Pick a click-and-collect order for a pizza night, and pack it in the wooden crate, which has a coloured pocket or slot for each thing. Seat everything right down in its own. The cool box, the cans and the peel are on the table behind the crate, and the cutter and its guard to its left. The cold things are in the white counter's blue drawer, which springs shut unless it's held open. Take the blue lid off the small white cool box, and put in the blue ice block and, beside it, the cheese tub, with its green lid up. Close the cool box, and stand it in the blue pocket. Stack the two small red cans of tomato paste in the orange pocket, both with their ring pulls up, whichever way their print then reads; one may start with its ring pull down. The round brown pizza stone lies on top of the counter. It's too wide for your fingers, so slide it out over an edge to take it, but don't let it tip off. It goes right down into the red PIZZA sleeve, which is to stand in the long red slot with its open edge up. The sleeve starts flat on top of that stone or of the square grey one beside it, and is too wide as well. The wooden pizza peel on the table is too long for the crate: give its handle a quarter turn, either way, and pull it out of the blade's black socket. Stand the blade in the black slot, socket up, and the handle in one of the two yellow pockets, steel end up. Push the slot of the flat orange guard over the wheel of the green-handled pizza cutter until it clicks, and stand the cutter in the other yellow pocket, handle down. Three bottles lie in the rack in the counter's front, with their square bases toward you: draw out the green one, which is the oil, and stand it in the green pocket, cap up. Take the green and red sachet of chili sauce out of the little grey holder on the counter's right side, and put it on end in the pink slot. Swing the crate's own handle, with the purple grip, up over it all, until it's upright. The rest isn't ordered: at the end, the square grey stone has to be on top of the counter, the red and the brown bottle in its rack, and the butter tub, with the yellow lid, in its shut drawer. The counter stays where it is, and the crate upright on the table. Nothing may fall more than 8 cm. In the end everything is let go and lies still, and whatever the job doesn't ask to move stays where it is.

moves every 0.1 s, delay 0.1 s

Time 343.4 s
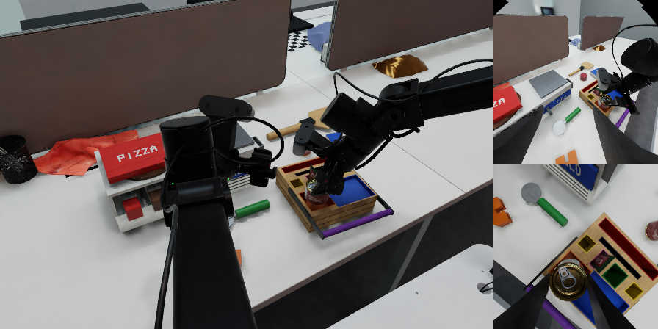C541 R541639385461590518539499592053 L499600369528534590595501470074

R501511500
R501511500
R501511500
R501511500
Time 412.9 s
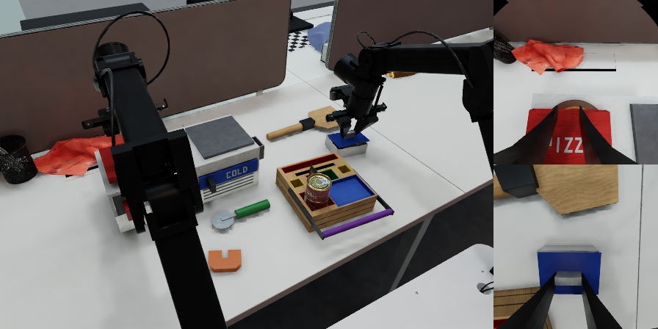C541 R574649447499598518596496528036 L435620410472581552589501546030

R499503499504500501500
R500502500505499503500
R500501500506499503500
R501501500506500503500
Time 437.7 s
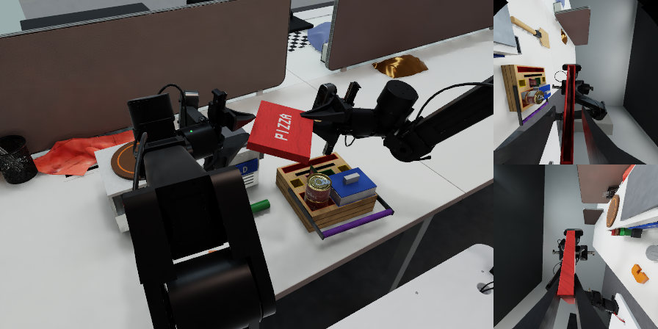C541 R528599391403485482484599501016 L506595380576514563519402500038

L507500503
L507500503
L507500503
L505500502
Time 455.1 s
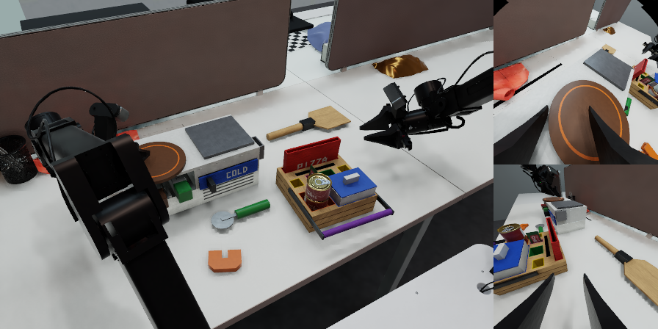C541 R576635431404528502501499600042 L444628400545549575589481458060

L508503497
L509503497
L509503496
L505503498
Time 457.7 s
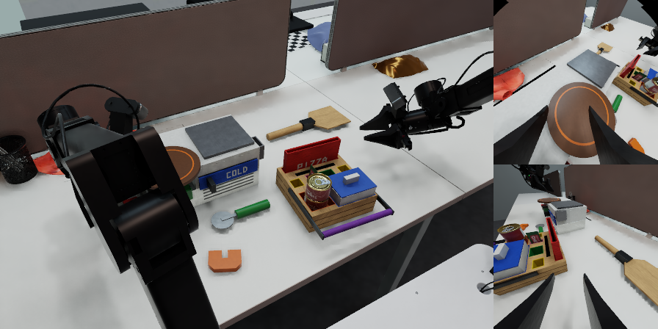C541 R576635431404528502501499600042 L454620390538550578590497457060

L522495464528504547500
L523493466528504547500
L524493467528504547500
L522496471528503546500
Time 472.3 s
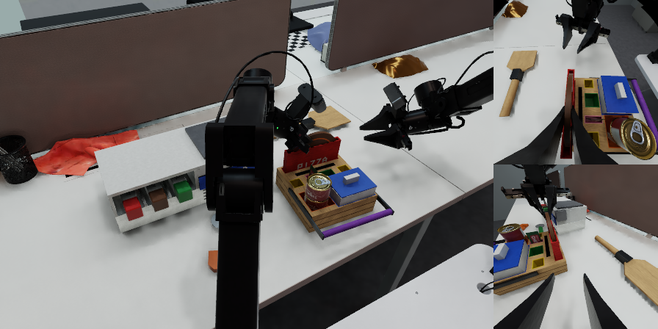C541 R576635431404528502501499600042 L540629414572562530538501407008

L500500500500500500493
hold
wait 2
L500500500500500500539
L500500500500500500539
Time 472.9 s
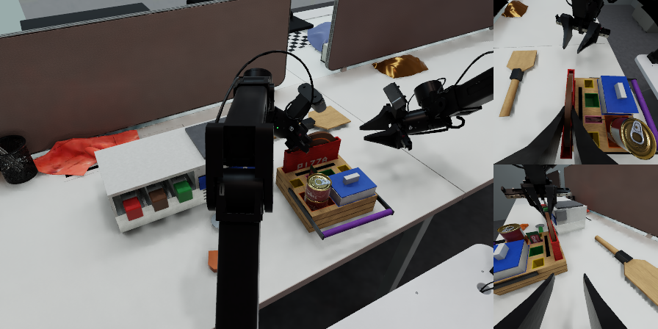C541 R576635431404528502501499600042 L540630414572562531538502408017

L500500499500500499529
L499499500500500499509
L499497500
L500495500
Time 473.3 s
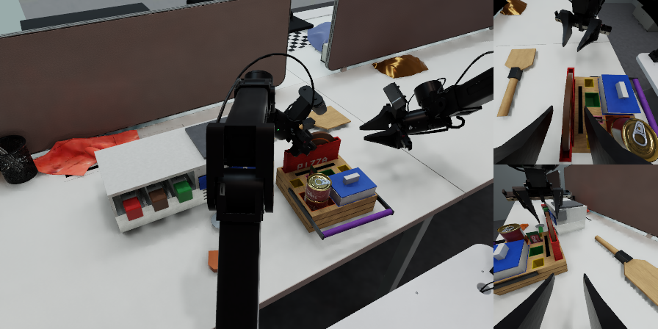C541 R576635431404528502501499600042 L540631414572563530538501408046

L500497499
L497490496
L493483494
L480477487500494500500
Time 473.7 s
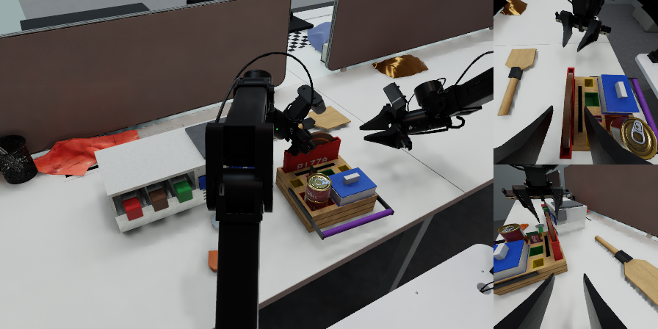C541 R576635431404528502501499600042 L539630413572563530538500408046

L470475481500487500500
L457485479500475500500
L447498480500466500500
L442503481500461501500
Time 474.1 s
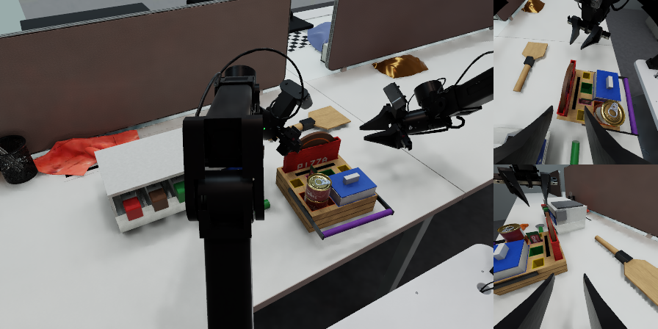C541 R576635431404528502501499600042 L524624402562564546561498421046

L441501482501460501500
L441499481501460500500
L440500479501459500500
L440502478500459500500
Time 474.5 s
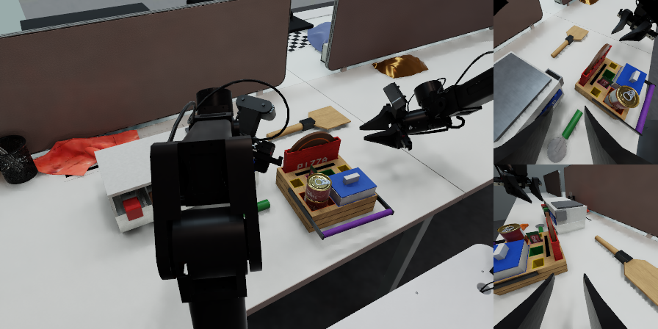C541 R576635431404528502501499600042 L503625392531565569592499460046

L439503477500459501500
L440508476500458501500
L442512476500457501500
L450526480500458500500
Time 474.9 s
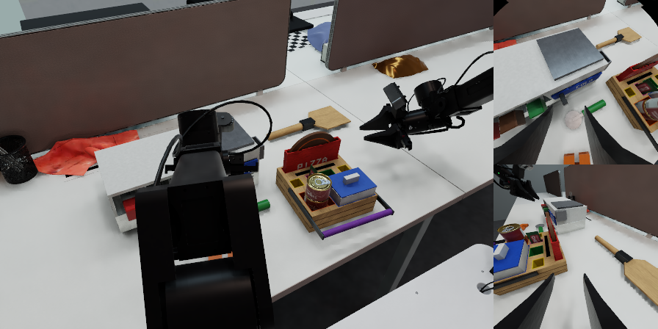C541 R576635431404528502501499600042 L482628382492567574599500510046

L458537483500458500500
L474526491501473500500
L488508497502487501500
L494497502503495502500
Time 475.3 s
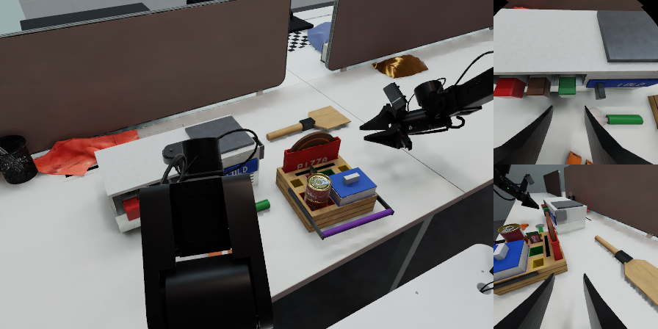C541 R576635431404528502501499600042 L472638377468568566590500543046

L496499501501497502500
L496500500
L496500500
L497500500
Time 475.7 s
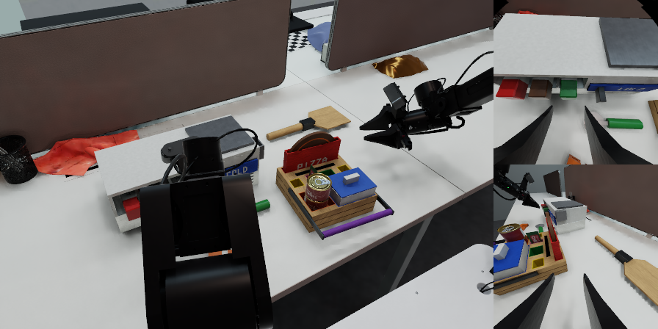C541 R576635431404528502501499600042 L472637378466567566589501545046

hold
hold
hold
hold
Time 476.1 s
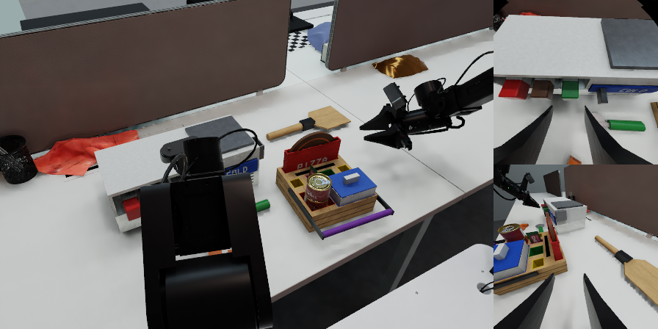C541 R576635431404528502501499600042 L471637378465566566589501546046

L497505504
L495510509
L497507508
L496503509
L496503510
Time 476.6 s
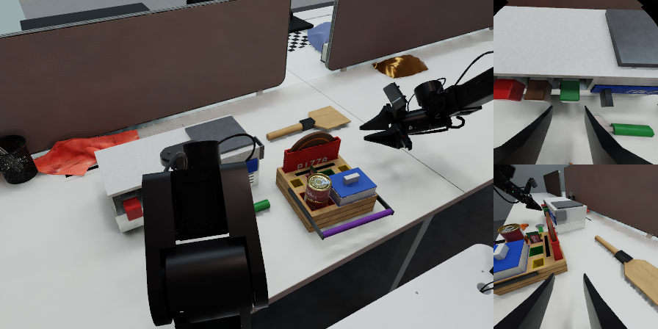C541 R576635431404528502501499600042 L470641380465567566589501546046

L496505510
L498502507
L498500506
L498501506
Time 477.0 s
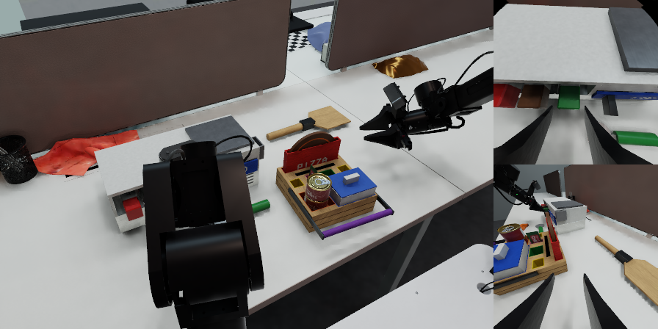C541 R576635431404528502501499600042 L469643382465567565589501547046

L498503507
L498503507
L498502507
L499500505
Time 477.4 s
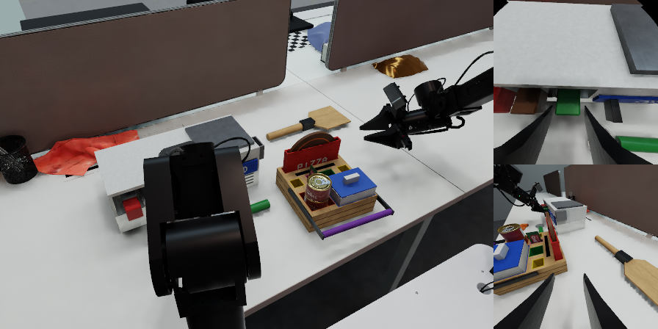C541 R576635431404528502501499600042 L468645384465567565589501547046

L500498503
L500498503
L500498502
L500498502
L500498502
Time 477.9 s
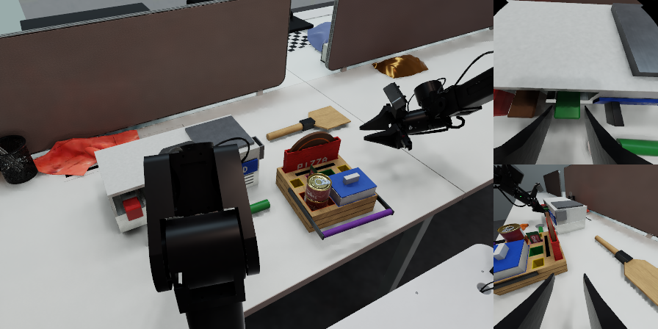C541 R576635431404528502501499600042 L468645384465567566589501546046

L500498501
hold
hold
L500499501501500500460
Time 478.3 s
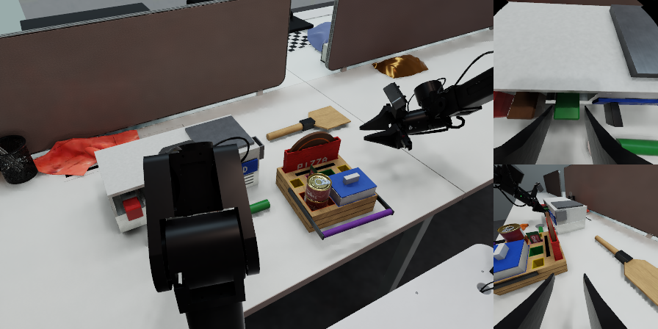C541 R576635431404528502501499600042 L468645385465567566589501546046

L500499500501500500460
L500500500500500500469
L500500500500500500469
L500500500500500500469
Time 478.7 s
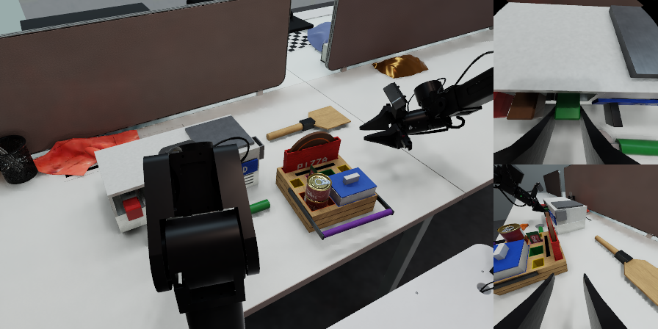C541 R576635431404528502501499600042 L468645385465566566589501546032

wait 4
R491491492496497498500 L502498493500499500490
R482481484493495496500 L504497486499498500490
R471469473488492493500 L511497470499497500490
R466463468485490491500 L518498459
R463461464482490490500 L522498455
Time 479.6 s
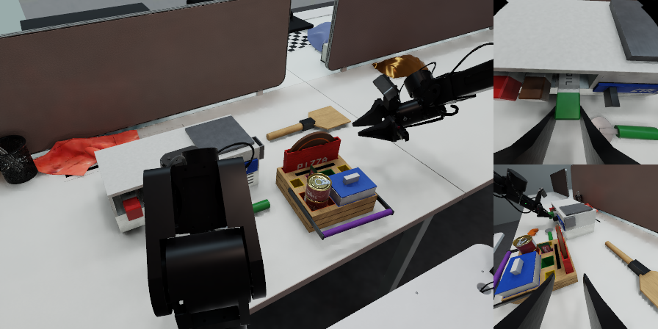C541 R567627424406533490493509599042 L471644377465567565589501546032

R464462463481490489500 L523498456501499500490
R465461464481490489500 L532491467506508499490
R466462464481490490500 L540485478511516498490
R466466463481490489500 L543475500519526498490
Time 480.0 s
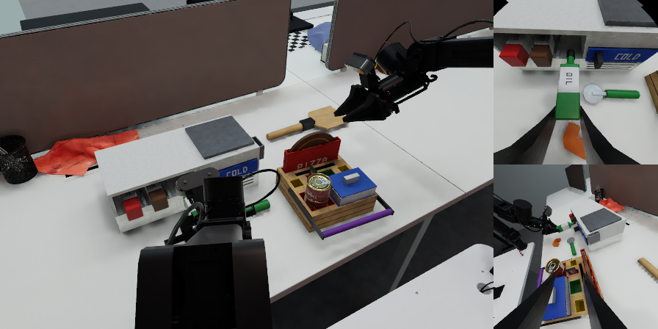C541 R552610411413538469479530593042 L482642361470564570591499540032

R466466464482491489500 L542469517525532499490
R467482468487494491500 L540466523527533500490
R469498472491497494500 L539465520528532501490
R481504487496500496500 L538468517527532501490
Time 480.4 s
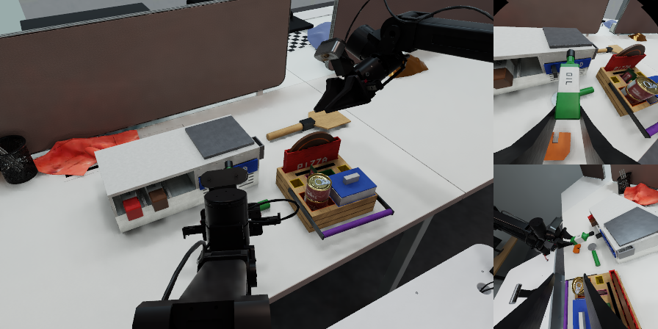C541 R537600396423539450473551582042 L499632366507539592599489497032

R493502498 L537469515526532501490
R500501504 L537470514525532501490
R500501503 L536471512525531500490
R500501502 L530479516521527499490
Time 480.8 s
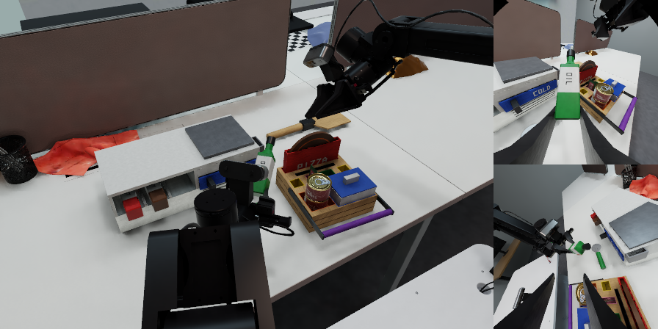C541 R534600395423540450474552581042 L511626372540516590592493461032

R500501502 L524487520517522499490
L514492512510513500490
L506493503505506500490
L502495499502502500490
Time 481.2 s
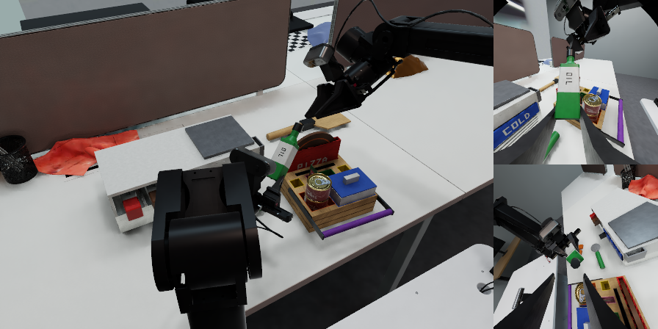C541 R534600395423540451475552582042 L518622378560500580580501440032

L501498500
L501498500
L501498500
hold
R494504497499499501500
R488508494
R486509493498499501500
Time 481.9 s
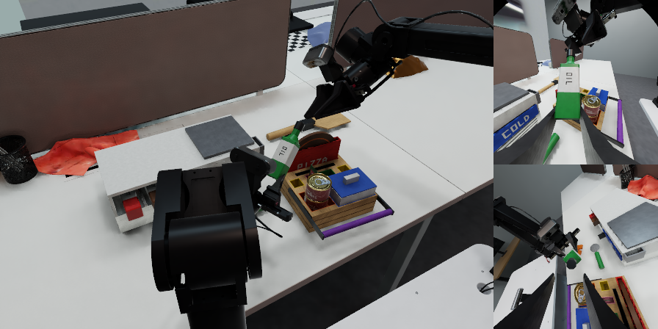C541 R534602395423540451475552582042 L518622378560500580580501440032

R491504495
R493502496
R493502495
R493502494
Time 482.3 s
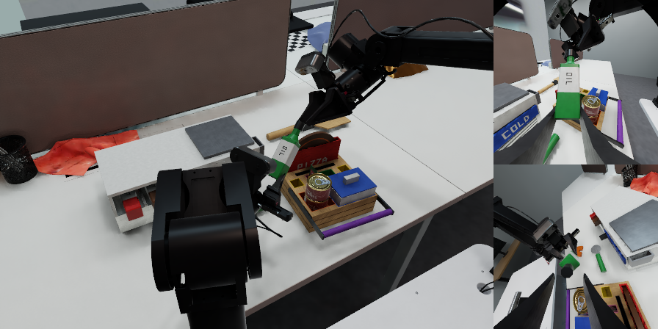C541 R530604393423539450474553581042 L518621378561500580580501439032

R493501494
R493501495
R493501495
R495500496
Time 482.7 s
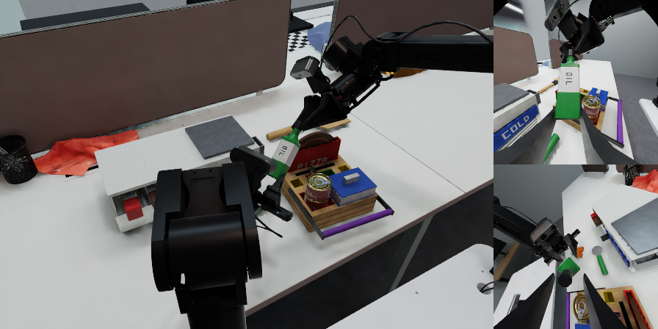C541 R527606392423539449474553580042 L518621378561500580580501439032

R497499498
R499498499
R499499498
R500499498
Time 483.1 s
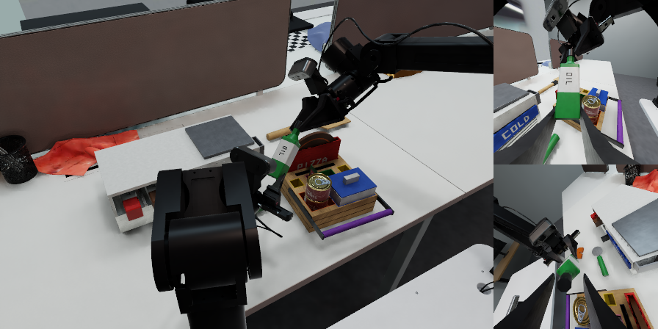C541 R527606391423539449474553580042 L518621378561500580580501439032

R500498498
R500498499
R500498499
hold
hold
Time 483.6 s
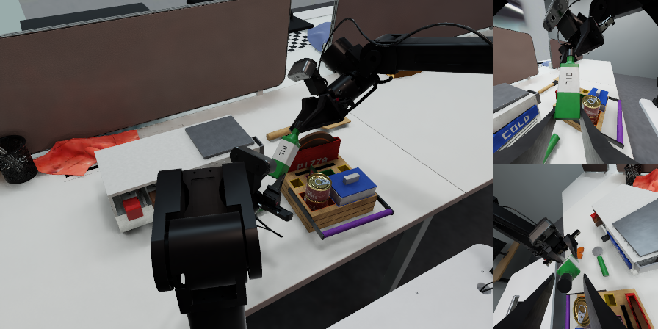C541 R526606391423539449474553581042 L518621378561500580580501439032

hold
R500500500500500500460
R500500500500500500460
R500500500500500500472
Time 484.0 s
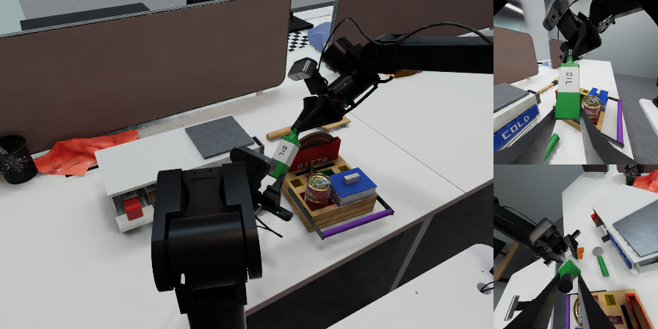C541 R526605391423539449474553581022 L518621378560500580580501440032

R500500501500500500483
R500500501500500500483
R500500500500500500483
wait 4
L500500499501500500519
L500500499501500500519
L500500500500500500515
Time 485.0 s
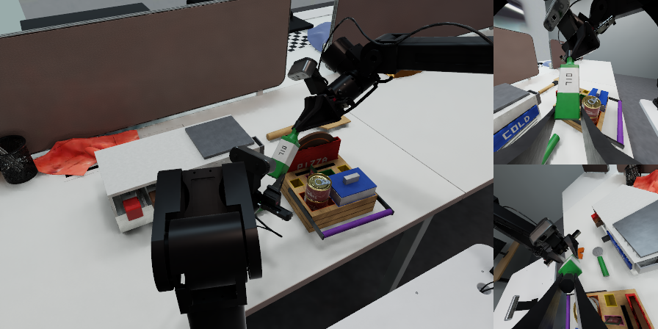C541 R526606391423540450475553581017 L518620378561498579579502439048

L499505501
R500498499 L499505501
L499503501
R500498499 L499502501
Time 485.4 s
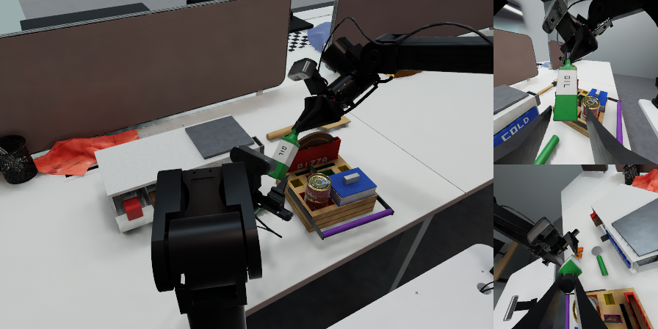C541 R527606391423540450475553581017 L518621378561499579579501439049

R507499504503505492490 L488502487497499501500
R514501509508511483490 L477501474496498503500
R525502517515516476490 L474497474487495510500
R531500521518518475490 L476495481477492515500
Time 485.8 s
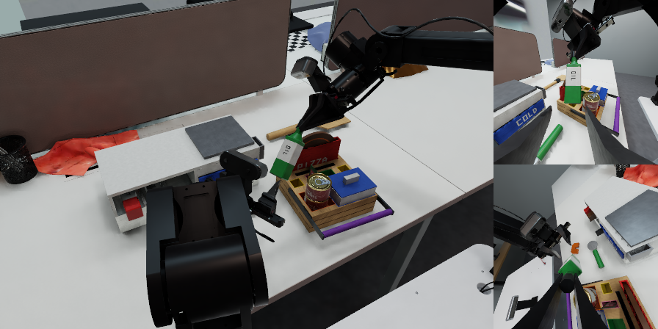C541 R530606393425552459487550586017 L512620372558504582582502442049

R535501523519518475490 L486504489481494510500
R536502524519518476490 L494515493487498504500
R535502524519518477490 L500512497495500501500
R533501525520518477490 L500503500
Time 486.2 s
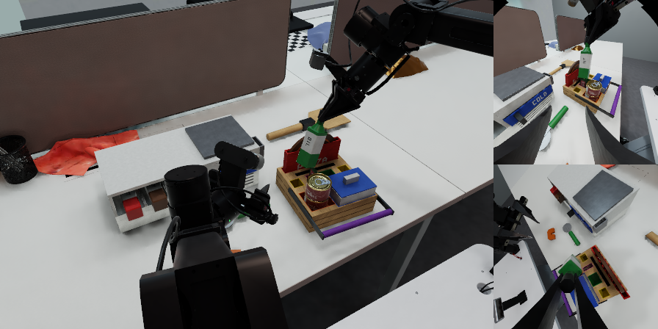C541 R544605402442581492520524595017 L508620368552525582584501446049

R525505523520517480490
R519510521519517484490
R509519512513511491490
R502525506507505498490
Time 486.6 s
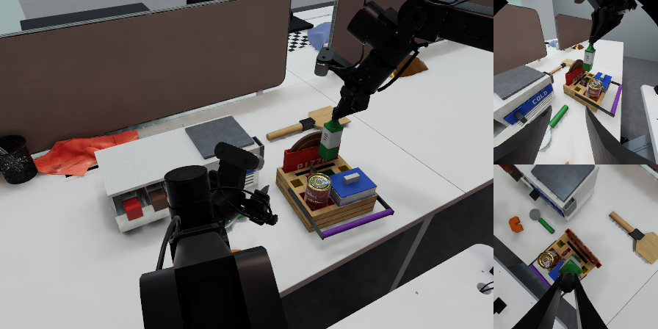C541 R551609406460590517537499593017 L507620368551525582585501447049

R502528499502501499490
R505528496500500498490
R504516498
R501504503503501500490
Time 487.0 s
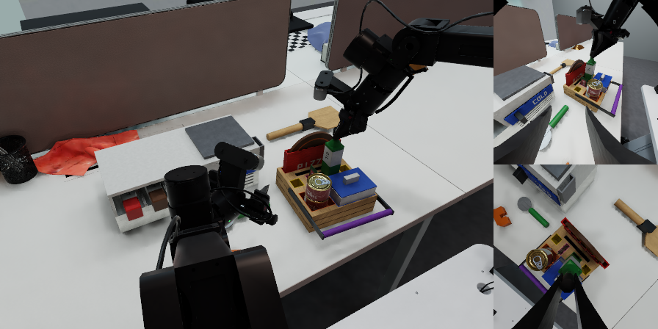C541 R552619404462592514537501593017 L507620368551525582585501447049

R499497505504502501490
R500498505503502500490
R502500505503502499490
R502500505503502499490
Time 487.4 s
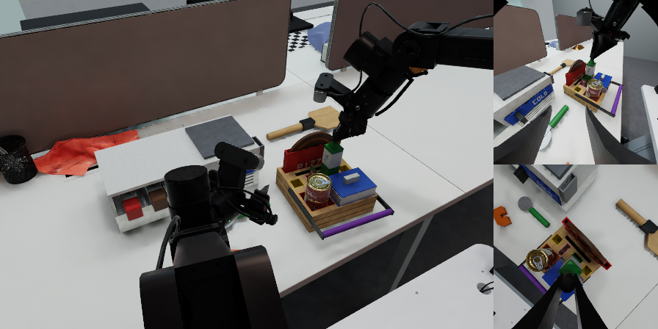C541 R552619404461591515537500593017 L507620368551525582585501447049

R502500504
R501499502
hold
hold
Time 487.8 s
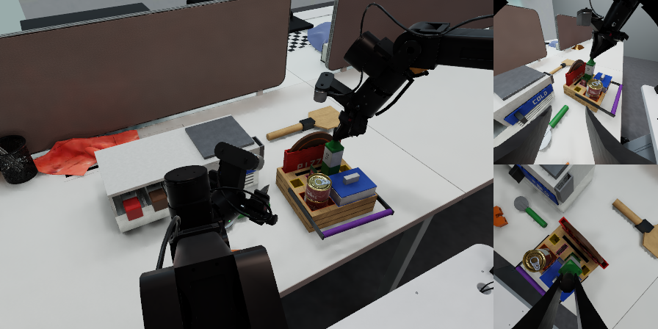C541 R552619405462591517538498593017 L507620368551525582585501447049

hold
R500502500
R500504500
R499506500
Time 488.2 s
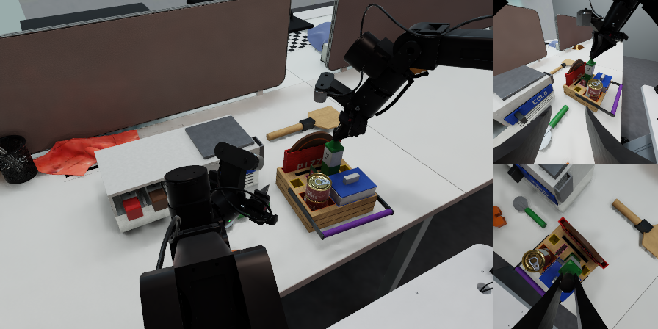C541 R552620405462591518538498592017 L507620368551525582585501447049

R499507500
R500507500
R500507501
R500507501
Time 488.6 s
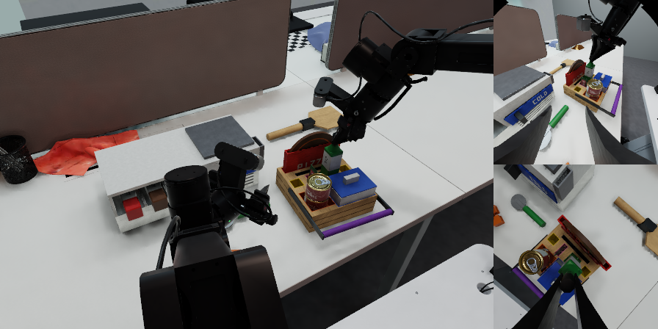C541 R552622404462591518538498593017 L507620368551525582585501447049

R500508501
R500508501
R500507501
R500507501
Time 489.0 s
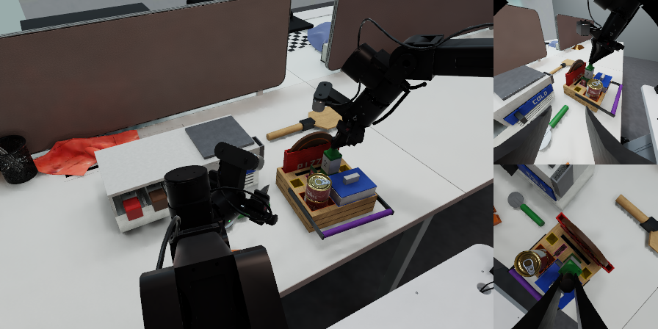C541 R552625404462591518538498593017 L507620368551525582585501447049

R500508501
R500508500
R500508500
R500508501
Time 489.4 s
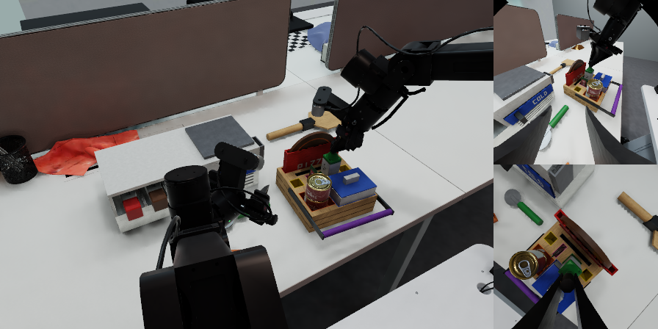C541 R552628404462591518538498592017 L507620368551525582585501447049

R500508501
R500508501
R500508501
R499508501
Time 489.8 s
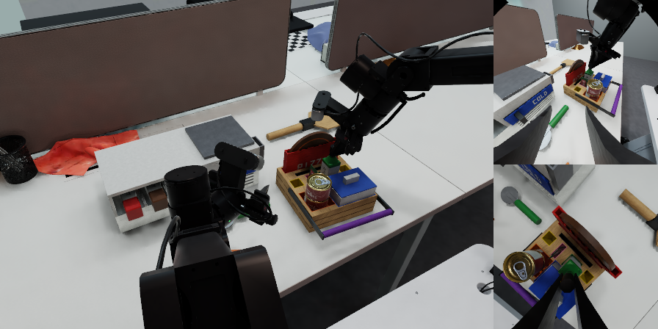C541 R552630404462591518538498592017 L507620368551525582585501447049

R499509501
R500510500
R500511500
R500510501
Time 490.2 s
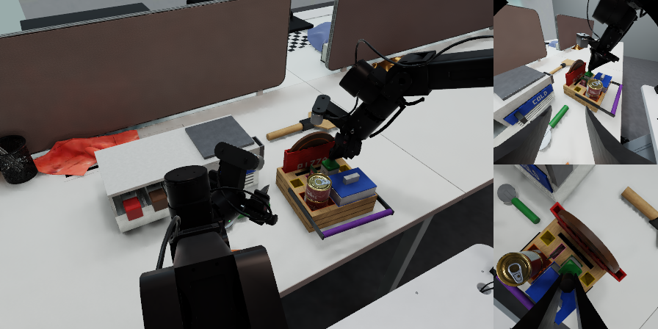C541 R552633404462591518538498592017 L507620368551525582585501447049

R499510501
R500511501
R500500500
R500500500500500500490
